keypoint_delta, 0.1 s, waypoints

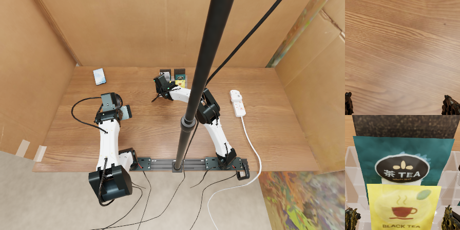R -38 816 680, -1 61 80, 100 -6 6, 69. L -277 727 410, -15 82 55, 96 0 27, 76. Camera 899, 1 88 48, 100 -1 0

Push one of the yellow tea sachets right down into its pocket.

R502490509490494501500502500 L499500499507500501498500501
